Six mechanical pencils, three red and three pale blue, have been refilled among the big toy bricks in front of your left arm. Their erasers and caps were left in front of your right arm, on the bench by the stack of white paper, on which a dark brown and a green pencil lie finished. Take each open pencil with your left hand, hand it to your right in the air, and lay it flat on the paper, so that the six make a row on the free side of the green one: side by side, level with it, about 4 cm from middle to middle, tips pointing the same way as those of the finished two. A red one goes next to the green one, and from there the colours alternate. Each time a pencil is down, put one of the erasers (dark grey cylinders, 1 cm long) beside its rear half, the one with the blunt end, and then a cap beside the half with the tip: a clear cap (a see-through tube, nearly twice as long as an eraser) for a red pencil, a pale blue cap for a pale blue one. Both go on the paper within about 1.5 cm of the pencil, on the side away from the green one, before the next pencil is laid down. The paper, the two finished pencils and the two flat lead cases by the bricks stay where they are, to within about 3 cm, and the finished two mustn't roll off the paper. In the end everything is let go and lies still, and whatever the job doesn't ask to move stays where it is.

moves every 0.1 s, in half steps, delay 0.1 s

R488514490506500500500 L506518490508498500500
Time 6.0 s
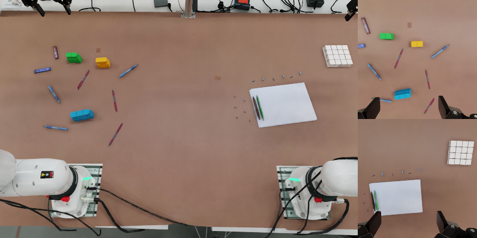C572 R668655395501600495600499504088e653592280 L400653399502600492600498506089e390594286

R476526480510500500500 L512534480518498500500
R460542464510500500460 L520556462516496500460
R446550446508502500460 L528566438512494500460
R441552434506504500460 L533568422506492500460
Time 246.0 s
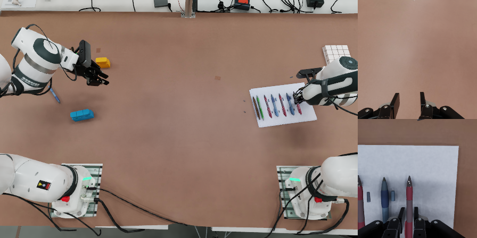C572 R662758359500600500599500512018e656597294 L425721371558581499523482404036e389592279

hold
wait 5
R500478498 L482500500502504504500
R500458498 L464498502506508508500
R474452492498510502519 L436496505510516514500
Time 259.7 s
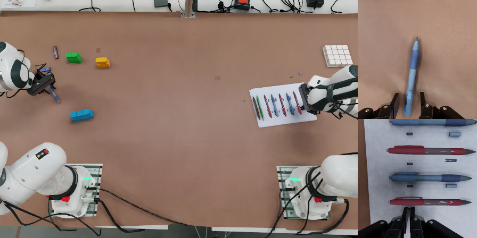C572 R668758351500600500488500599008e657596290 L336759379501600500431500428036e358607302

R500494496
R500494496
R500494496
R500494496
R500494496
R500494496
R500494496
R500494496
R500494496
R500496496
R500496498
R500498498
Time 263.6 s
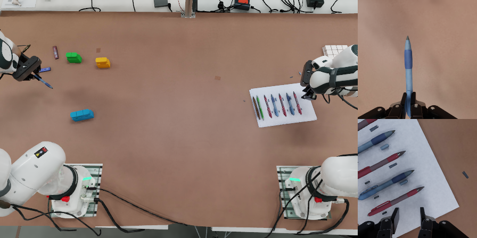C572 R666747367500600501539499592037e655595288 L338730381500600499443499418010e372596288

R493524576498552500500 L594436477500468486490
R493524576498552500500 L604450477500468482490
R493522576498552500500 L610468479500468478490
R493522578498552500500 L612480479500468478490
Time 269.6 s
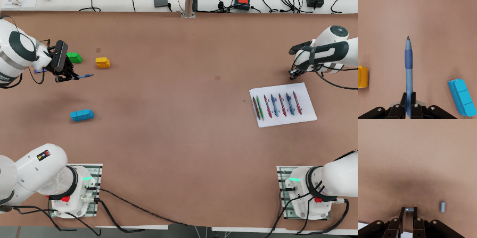C572 R663759396500600500594500534016e652610313 L390720374537593500496501400010e389591277

R500500502500500500483
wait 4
R500480502500498500490 L516502496496494496490
R500462502500496500490 L534502494494490492490
R502450496500478500490 L564502495492482486490
R502448486498464500490 L590504495490478482490
R504458468498452500490 L606506495488474478490
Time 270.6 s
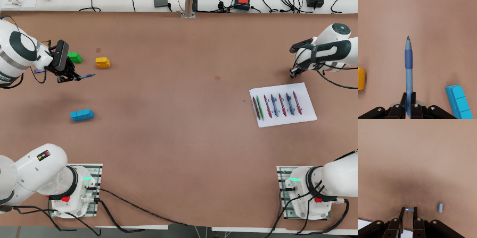C572 R663755397500600501592500538016e652608311 L394720373540592498502498400010e389591277

R508472452496446498490 L612508493488474478490
R512486442496444498490 L610508493486472478490
R514494438496442496490 L608508493486472478490
R514496440498442496490 L606508493484472476490
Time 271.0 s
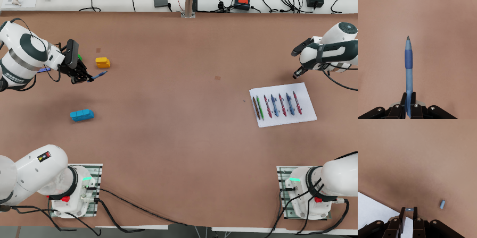C572 R663751392498600501579501561016e654604306 L409720372549587498514490402010e390592277

R514496444500442496490 L606508493484474476490
R512496444500442496490 L606510493482474476490
R512496444500442494490 L606510493482474476490
R514496446500442494490 L606510493482474476490
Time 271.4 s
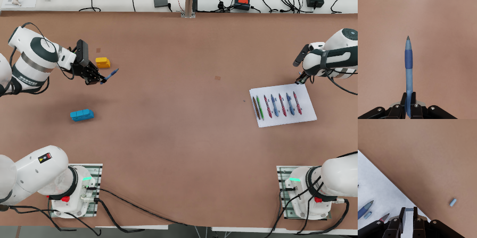C572 R664751385498600500559502581016e655602302 L424720371559581498525479405010e391592279

R512496446500442496490 L606510493480474478490
R512494446500442496490 L604512493480474478490
R514494446502442496490 L604512495480476478490
R514494448502442496490 L602514497480476478490
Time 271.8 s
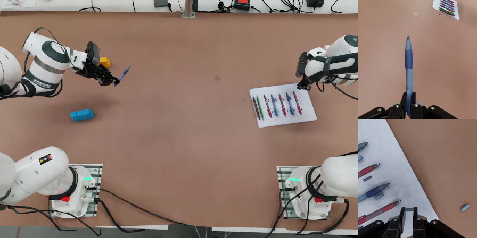C572 R665751377498600499533501594016e656599298 L440720369569573497532466412010e391593282

R514496448502442496490 L600514499480476480490
R510496462500458494490 L572514503484482486490
R510500464500458494490 L566512507486482488490
R508506468500458496490 L560508510488484488490
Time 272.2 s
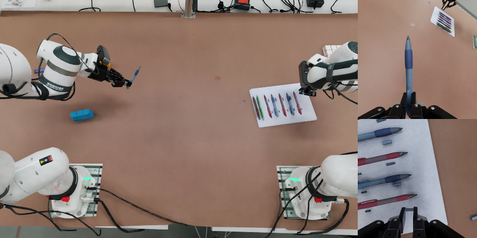C572 R666751371498600500508501600016e657597295 L453721367575565496536454419010e390594286

R508506474500464496490 L552506512490486490490
R508512482500474496490 L550508510492488490490
R506514492500484496490 L546508510492488492490
R504514498500488496490 L542508510494488492490
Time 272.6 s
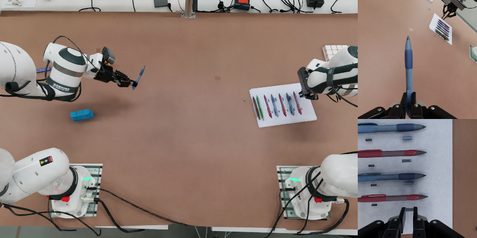C572 R666753367499600499492501600016e657597294 L459721367579561496537447424010e390595289

R502516500500492498490 L538508510494490494490
R504518502500494498490 L536506510494490494490
R504520502 L532506512496490496490
R504522502 L530506512496490496490
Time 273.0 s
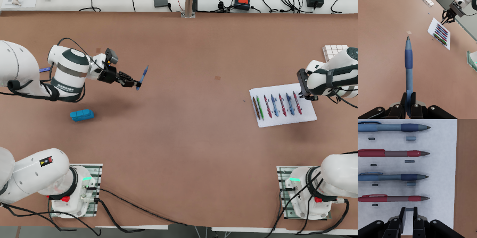C572 R666753367499600500490500599016e657597294 L463722366581558496538443427010e389595291

R502524504 L528506510496492498490
R502524504 L522506510498494498490
R504524506 L516506510500494498490
R504522506 L514506512500494500490
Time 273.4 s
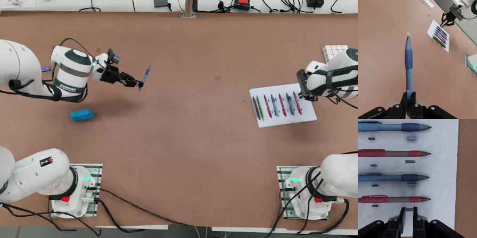C572 R666754366499600500490500599016e657597294 L465722366582557496538441429010e389596292

R504522506 L512506510
R504520506 L512506510
R504520506 L510506508
R504520506 L508504506
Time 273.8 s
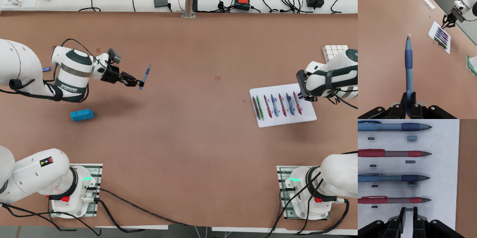C572 R666755366499600500490500599016e658598295 L466722367582557497539441429010e389596292

R504520506 L504502504
R504518506
R504514508
R504508508
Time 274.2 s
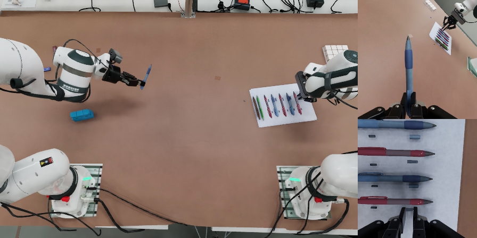C572 R666757366499600500487500599016e658598296 L467722368582557498540441430010e389596293

R502504508
R502500506
hold
hold
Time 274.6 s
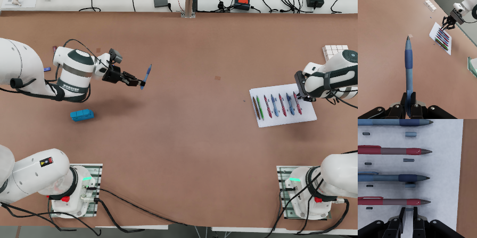C572 R666758367499600500488500599016e659599298 L467722368582557498540441430010e389597293

hold
R500498496
R500498496
R500498496
R500498496
R500498496
R500498496
R498498496
R498498496
R498498496
R498498496500500500514
R498498496500500500508
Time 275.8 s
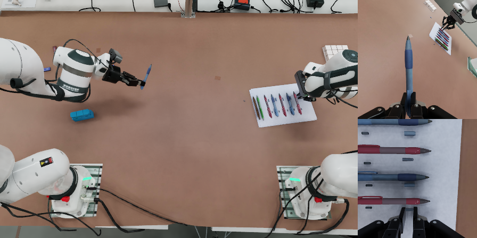C572 R666758367500600500488500599016e659599298 L467722368582557498540441430010e389597293

R498498496500500500508
hold
hold
hold
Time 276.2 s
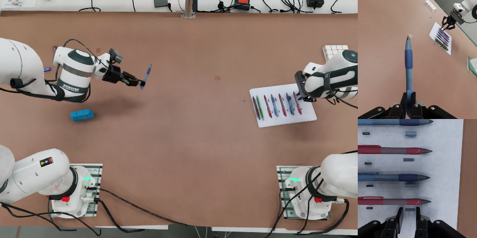C572 R666758367500600499488501599024e659599298 L467722368582557498540441430010e389597293

hold
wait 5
R494478500 L516500496496496496490
R488460500 L534500494492494492490
R466444502500514500516 L562502490484490486490
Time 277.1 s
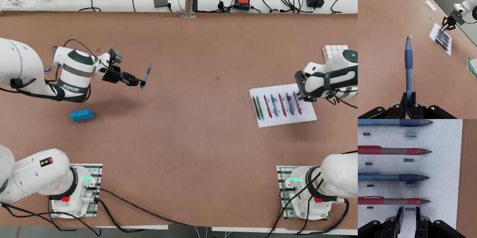C572 R666757367500600500488500599024e658599297 L468722368583556499540440430010e389597294

R446434502500526500516 L584508487478488482490
R422438501500534500515 L600514485472488478490
R410448499500538502500 L608518489466486478490
R404458499500540504500 L612518497464486476490
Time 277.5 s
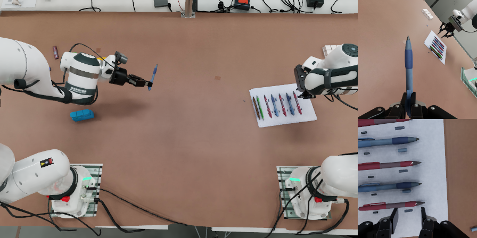C572 R659748368501600500500500600040e654595290 L478721366587550500538433437010e389598296

R406466499498540504500 L614518503464486476490
R408468501498542504500 L614518505464486476490
R408470503498542504500 L614518505464486476490
R406468507498542504500 L614518505462488476490
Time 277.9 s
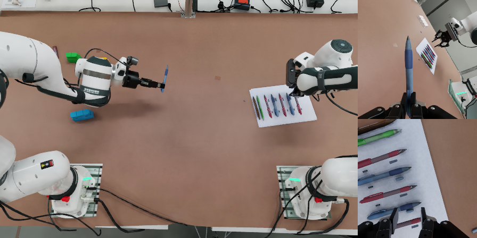C572 R646743368502600500521499598040e650593285 L492721364592540499534421450010e388603305

R404466509498542504500 L614518503462488476490
R402464513498542506500 L614518505462488476490e513580590
R402464515500542506500 L614520503462490476490e517582588
R402464515498542506500 L614522503460492476490
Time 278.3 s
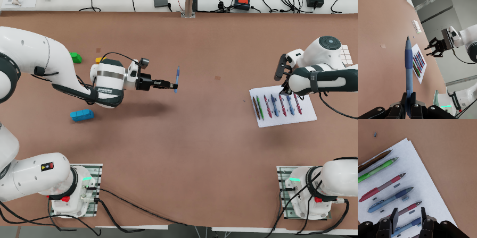C572 R633738368502600501541499591040e647592281 L507721363596528499526411464010e389610315

R402464513498542504500 L612522503460492478490
R400464513498542506500 L610524505460492476490
R400464515498542506500 L608524507460494476490
R400464513498540506500 L610524505460494476490
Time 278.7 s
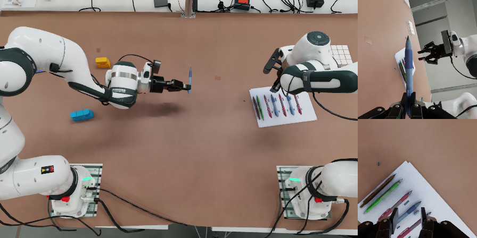C572 R621733368502600501560498580040e645592279 L522721362598518498517404479010e392620324

R398464513496540506500 L610522507460496476490
R398464513496542506500 L610522505466496476490
R396466513496542506500 L610522505474498476490
R394466515496542506500 L600524505480498482490
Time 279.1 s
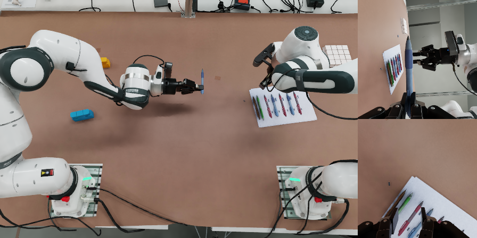C572 R608728369502600502575497566040e643592278 L537721361600507497507400493010e398630331

R394468515496540506500 L592526507486498488490
R394472515496540506500 L574526507488498494490
R394474517496540506500 L560526506490498498490e548544508
R392478517494540506500 L544528504492498500490
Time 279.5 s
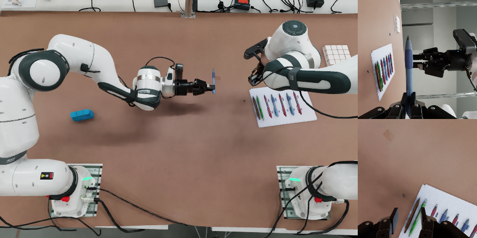C572 R595721369502600503588497548040e641592278 L549720362600500497500400497010e404638334

R390482519494540506500 L534530504492498502490
R388486521492540506500 L522532502492500502490
R388488523492540504500 L514534502492500504490
R388494525492540504500 L508536502492500504490
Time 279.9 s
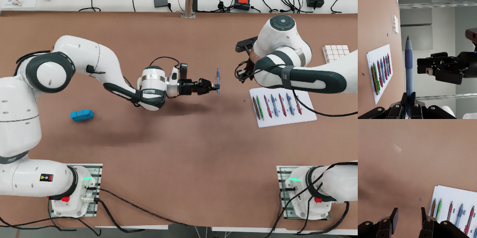C572 R582715369501600503596498528040e639592279 L553719362600499498499400496010e407639334

R390498527494538504500 L508536500490500504490
R414508525494526502500 L508534498490500502490
R422514523494522502500 L508534498492500502490
R430516523494520502500 L508530498494500502490
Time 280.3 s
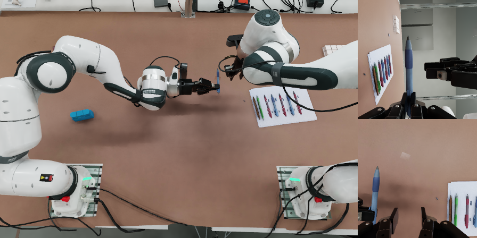C572 R570712369501600502600499509040e636594283 L554720362600500498500400498010e408640334

R432516523494520502500 L506522500
R442516522494514502500 L504512500
R446516520494508502500
R452518520496504502500 L498496500
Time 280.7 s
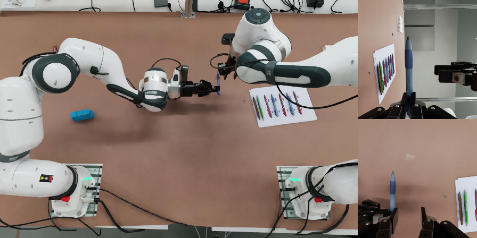C572 R563712370500600502600500500040e634595286 L555724362600500499500400501010e409643335

R454518518 L498494498
R456518518 L498494496
R460518516494500500500 L496496494
R460516516 L496496494
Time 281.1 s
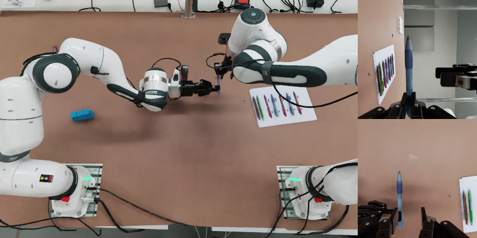C572 R560712370500600502600500498040e633596288 L555724363600500499500400501010e409643335

R460518518 L496496494
R460518518 L496496494
R464518518 L496496494
R470518516 L496496496
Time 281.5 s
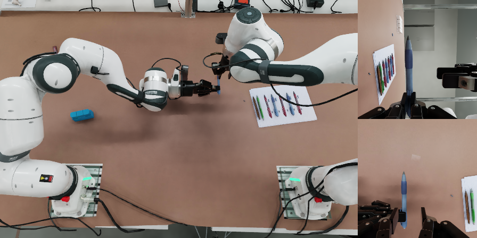C572 R557712370501600502600499497040e632597289 L555724363600500498500400500010e409643335

R474518516 L496496496
R476518516 L496496496
R476516514 L496498496
R478516514 L498498494
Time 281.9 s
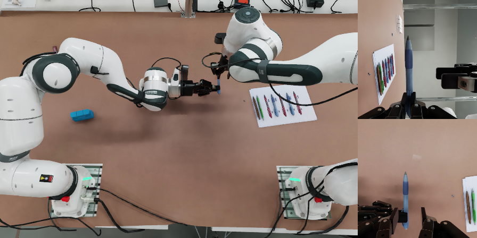C572 R557712371501600502600499497040e632598290 L555724363600500498500400500010e409643335

R478516514 L498500496
R484514512
R492510510
R498504506
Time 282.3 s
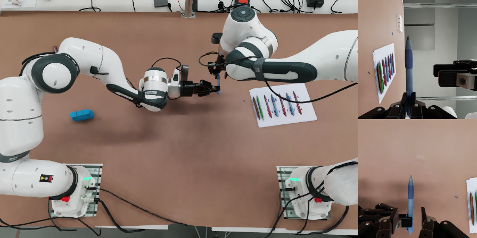C572 R554714372501600500600499498040e630599293 L555724362600500498500400500010e409642335

R504498502
R506494498
R504494494
R504494494
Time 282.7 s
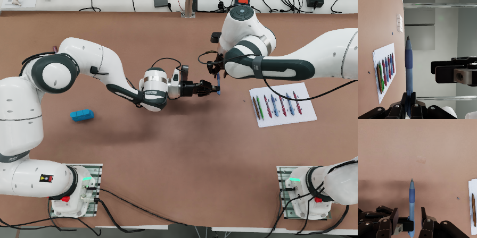C572 R553715373500600499600500498040e630600295 L555724362600500498500400500010e409642335

R506496494
R506496496
R508496496
R508496496
R508496496
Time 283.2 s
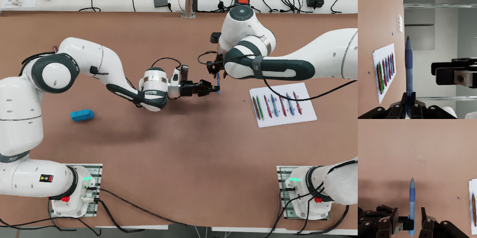C572 R553715373500600499600500498040e630600295 L554724362600500498501400500010e409642335

R506498496
R506500496
R504502498
hold
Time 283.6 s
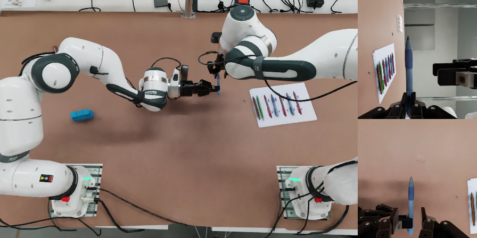C572 R554714372501600499600499498040e630600294 L554724362600501498501400500010e409642335

hold
hold
hold
hold
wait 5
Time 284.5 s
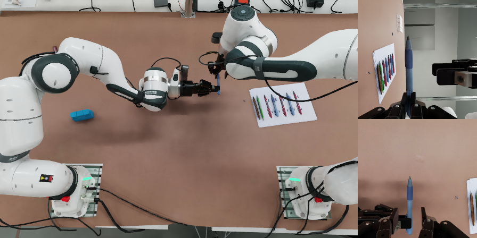C572 R554714372501600500600499498040e631600294 L554724362600501498501400500010e409642335

hold
R498516500
R498530500
R498532500
R496538500
R494538502
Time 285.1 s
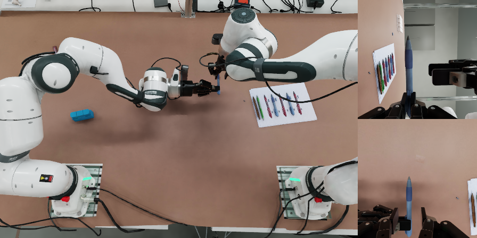C572 R555716372500600500600500498040e631600294 L554724362600501498501400500010e409642335

R492536504
R492534504
R492532504
R492526504
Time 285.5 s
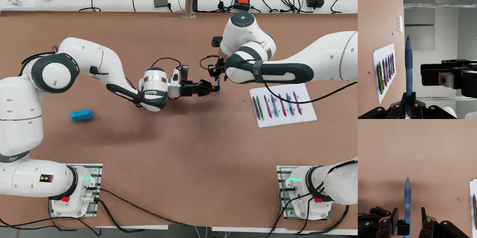C572 R555720372500600500600500498040e630600295 L554724362600501498501400500010e409642335

R492524504
R490522504
R490520504
R490520504
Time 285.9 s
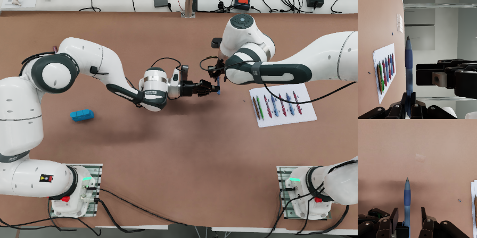C572 R555722372500600500600500498040e630601296 L554724362600501498501400500010e409642335

R492518504
R492518504
R492516504
R492516502
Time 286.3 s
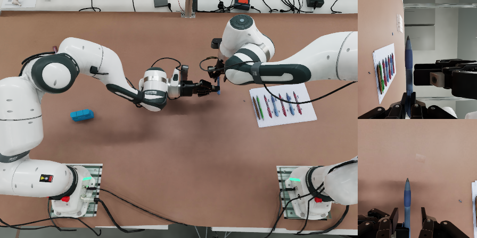C572 R555722372500600500600500499040e630601296 L554724362600501498501400500010e409642335

R492516502
R492516502
R492516502
R492512504
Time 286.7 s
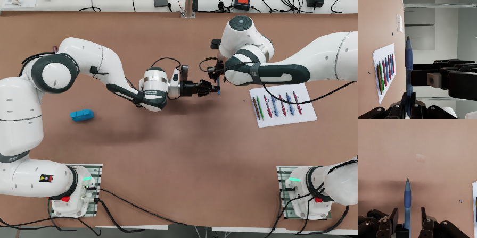C572 R555724372500600500600500499040e629602297 L554724362600501498501400500010e409642335

R494506504
R496500506
R496496506
R498496504
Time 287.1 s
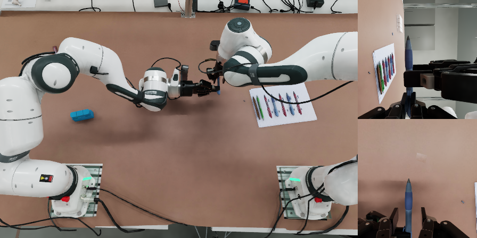C572 R554725372500600500600500498040e629602298 L554724362600500498500400500010e409642335

hold
hold
hold
hold
R502502498500500500460
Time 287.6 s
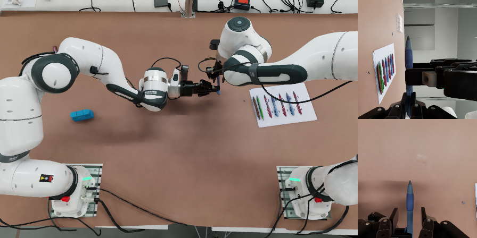C572 R554725373500600500600500498040e629602298 L555724362600500498500400500010e409642335

R502500498500500500460
R502500498500500500461
R502500498500500500479
R502500498500500500490
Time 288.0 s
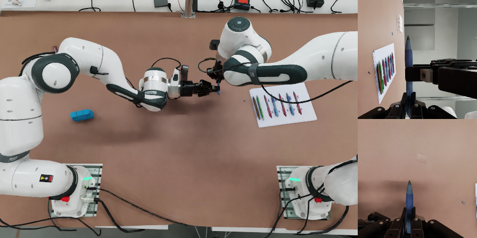C572 R554725373500600500600500498010e629602298 L555724362600500498500400500010e409643335

R502500498500500500490
R502500498500500500490
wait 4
L500500500500500500526
L500500500500500500526
L500500500500500500526
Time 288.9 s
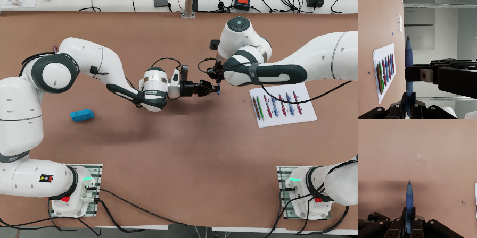C572 R554725373500600500600500498010e629602298 L555724362600500498500400500015e409643335

L500500500500500500517
hold
hold
hold
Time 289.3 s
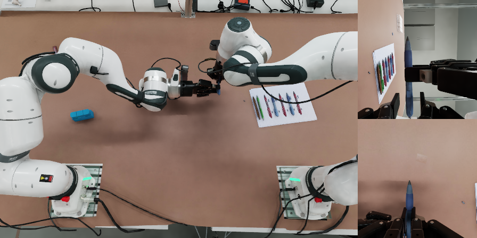C572 R554725372500600500600500498010e629602298 L554724362600500498500400500036e408643335

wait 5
R522498500 L478500502
R542500498 L458500502
R570502497 L432500501
R588500495 L410498497
R600500491502494502490 L398492491
R600500487500494504490 L392486483506506504500
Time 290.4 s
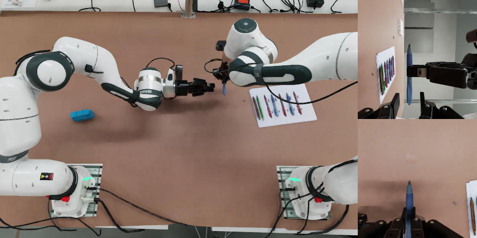C572 R563727373502600500600498497010e631601296 L547725365600499501499400503036e403642336

R598502483500494504490 L392478477506508504500
R594504481500494506490 L392474475508508506500
R592506479500494506490 L394470473506508506500
R592508479500494506490 L396468473506510508500
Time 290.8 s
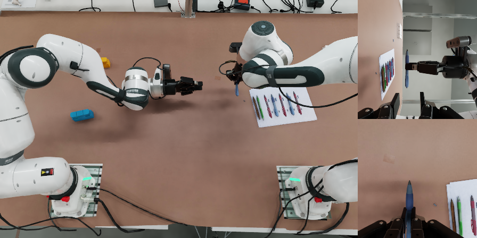C572 R578729372502600500600498498010e636598292 L533723366600497502497400503036e393637335

R592508479500494506490 L396466471506510508500
R592506481500494506490 L396464473504510508500
R590506483500494506490 L396464473504510508500
R590506483500494506490 L396464473502510508500e473412436
